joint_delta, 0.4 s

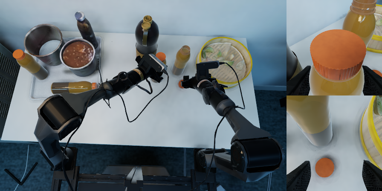R joints 7 84 -36 -6 8 5, 344 -253 106, 62 7 -78, 12 -99 0, 68. L joints -44 112 -68 11 -16 -11, 388 -97 157, 63 -65 -43, -72 -70 0, 60. Camera -8 -26 895, 32 -1 -95, 1 -100 1

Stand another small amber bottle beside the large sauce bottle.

R500500500500500500499 L496509505483494513520
